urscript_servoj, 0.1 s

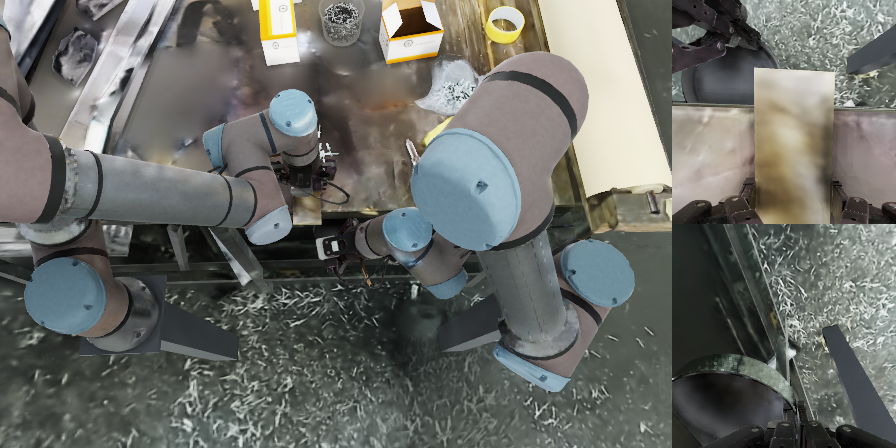R joints 139 -56 149 -211 -79 -19, 137 2 -48, 15 48 -87, -95 31 0, 4. L joints 18 -75 126 -142 -88 -71, 284 52 13, 5 0 -100, 0 100 0, 62. Camera -162 -14 951, 34 0 -94, -4 -100 -2
servoj([2.4260, -0.9841, 2.6086, -3.6755, -1.3729, -0.3370]) # right
rq_move(243) # right
servoj([0.3223, -1.3042, 2.2040, -2.4784, -1.5289, -1.2382]) # left
rq_move(75) # left

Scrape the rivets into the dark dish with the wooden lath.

servoj([2.4252, -0.9841, 2.6085, -3.6753, -1.3720, -0.3381]) # right
rq_move(254) # right
servoj([0.3251, -1.2582, 2.1376, -2.4547, -1.5461, -1.1936]) # left
rq_move(193) # left
